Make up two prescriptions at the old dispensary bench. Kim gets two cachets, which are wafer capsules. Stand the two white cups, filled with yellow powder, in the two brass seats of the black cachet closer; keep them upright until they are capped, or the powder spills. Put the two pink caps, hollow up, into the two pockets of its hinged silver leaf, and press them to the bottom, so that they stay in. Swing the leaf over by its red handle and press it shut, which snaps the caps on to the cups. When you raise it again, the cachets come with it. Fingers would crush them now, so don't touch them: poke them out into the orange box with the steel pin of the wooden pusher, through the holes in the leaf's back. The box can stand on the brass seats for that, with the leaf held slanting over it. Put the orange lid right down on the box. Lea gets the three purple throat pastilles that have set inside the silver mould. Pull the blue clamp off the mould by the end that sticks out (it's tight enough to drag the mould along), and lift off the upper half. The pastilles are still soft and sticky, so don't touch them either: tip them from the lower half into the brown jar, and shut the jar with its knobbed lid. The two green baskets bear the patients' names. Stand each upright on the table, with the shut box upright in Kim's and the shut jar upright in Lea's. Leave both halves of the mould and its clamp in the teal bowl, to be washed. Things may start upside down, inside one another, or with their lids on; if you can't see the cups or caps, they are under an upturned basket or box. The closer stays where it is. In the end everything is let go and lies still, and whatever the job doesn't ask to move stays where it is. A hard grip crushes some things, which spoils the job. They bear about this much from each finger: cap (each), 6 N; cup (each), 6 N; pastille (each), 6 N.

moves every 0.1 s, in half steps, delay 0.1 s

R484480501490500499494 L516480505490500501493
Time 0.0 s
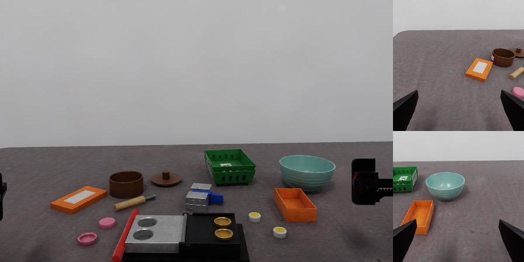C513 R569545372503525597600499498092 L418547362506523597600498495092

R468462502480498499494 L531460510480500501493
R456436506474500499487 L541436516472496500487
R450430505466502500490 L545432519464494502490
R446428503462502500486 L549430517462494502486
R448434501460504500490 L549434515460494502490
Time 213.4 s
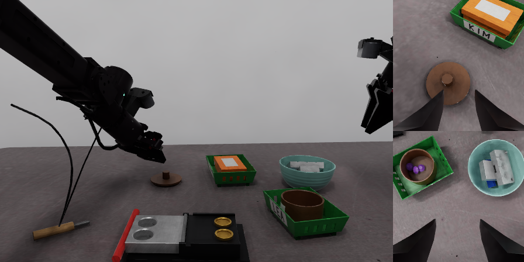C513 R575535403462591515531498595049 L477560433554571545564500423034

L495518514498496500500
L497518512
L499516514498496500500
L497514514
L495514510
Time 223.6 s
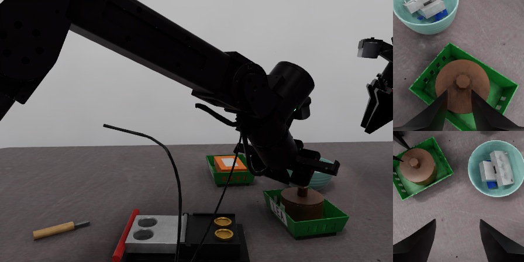C513 R575535403462591515531498595049 L538554388548573548571499430026

L420430469
L412432469
L410432471
L408436469
L408438469
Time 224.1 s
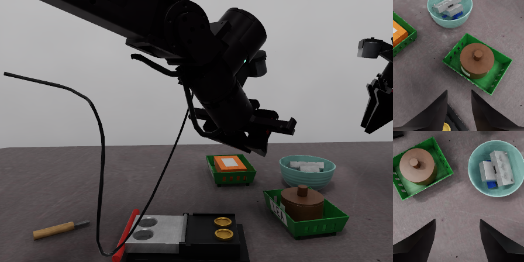C513 R575535403462591515531498595049 L519538381548572549572499431026

L433458478
L461476486
L479492489
L482492491
L486488493
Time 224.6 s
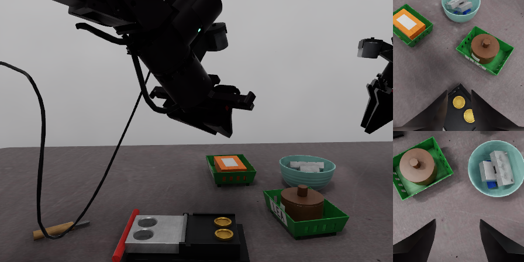C513 R575535403462591515531498595049 L507531377548573549572499431026

L486488495
L486490493
L486488493
L490490495
L494494498
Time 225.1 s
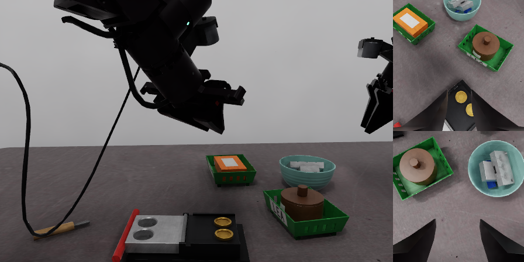C513 R575535403462591515531498595049 L504529376548573549572499431026

L498496498
L500496498
L500494500
L500494500
L500494500
L500496500
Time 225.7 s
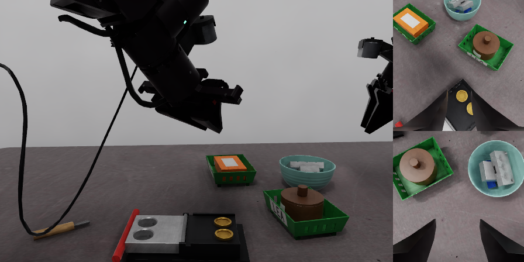C513 R575535403462591515531498595049 L503529376549573549572499430026

hold
hold
hold
hold
hold
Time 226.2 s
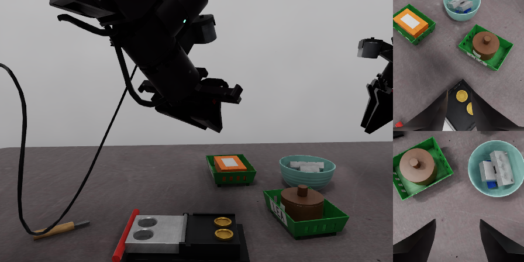C513 R575535403462591515531498595049 L503529375549573549571499430026

hold
hold
hold
hold
hold
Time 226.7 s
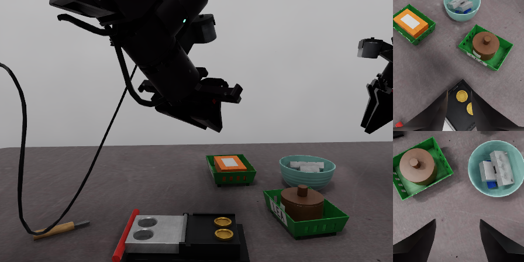C513 R575535403462591515531498595049 L503529376549573549571499430026

hold
hold
hold
hold
hold
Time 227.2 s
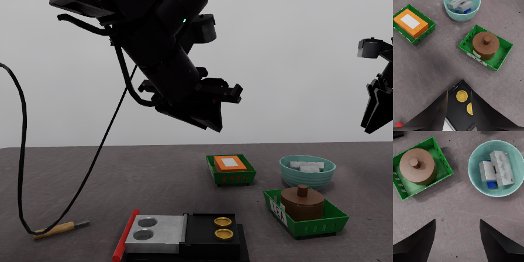C513 R575535403462591515531498595049 L503529376549572549571499430026

done
